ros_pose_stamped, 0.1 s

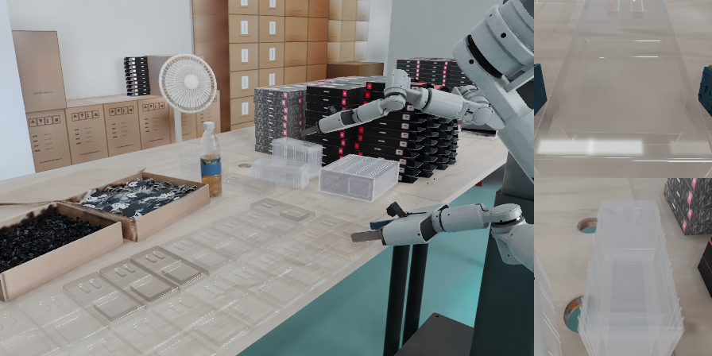R 688 -106 166, 92 -7 -39, -8 -100 0, 94. L 303 206 21, 92 0 -40, 0 -100 0, 78. Camera -178 1105 478, 63 -71 -31, -75 -67 0
right_pose: {position: {x: 0.6881, y: -0.1065, z: 0.1655}, orientation: {x: 0.834, y: -0.034, z: 0.550, w: 0.020}}
right_gripper: {position: 0.0940}
left_pose: {position: {x: 0.3025, y: 0.2060, z: 0.0212}, orientation: {x: 0.838, y: 0.002, z: 0.546, w: 0.000}}
left_gripper: {position: 0.0781}

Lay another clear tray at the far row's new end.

right_pose: {position: {x: 0.6896, y: -0.1066, z: 0.1672}, orientation: {x: 0.834, y: -0.034, z: 0.550, w: 0.023}}
right_gripper: {position: 0.0935}
left_gripper: {position: 0.0857}
